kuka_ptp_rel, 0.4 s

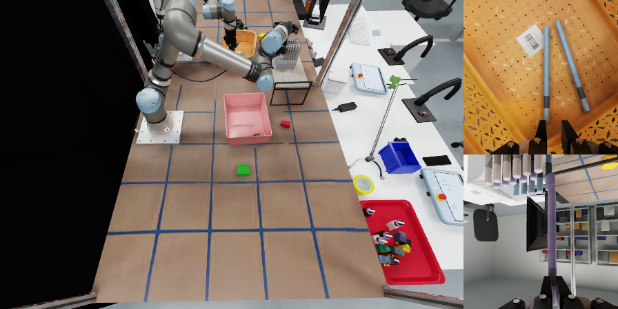R joints 89 -59 87 -184 -29 157, 727 -7 403, 44 88 -20, -90 45 0, 7. L joints -90 -93 -130 -43 94 -46, 426 263 84, 6 7 -100, 73 -68 0, 17. Camera 420 -1111 979, 0 49 -87, 100 -1 -1

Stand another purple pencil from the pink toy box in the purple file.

R: PTP_REL {A1 -0.25, A2 4.23, A3 1.40, A4 -5.44, A5 0.22, A6 -0.22}
R: GRIP(0.1)
L: PTP_REL {A1 0.29, A2 -4.75, A3 -1.58, A4 6.35, A5 -0.02, A6 0.29}
L: GRIP(17.3)
